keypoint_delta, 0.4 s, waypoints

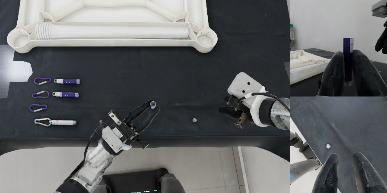R 203 596 144, -49 82 32, 56 1 83, 18. L 28 585 132, 70 -35 63, 67 -1 -74, 12. Camera 719, 3 96 26, 100 -3 0

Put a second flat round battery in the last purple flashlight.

R610587506514501530536500523 L500500500492500509508500492
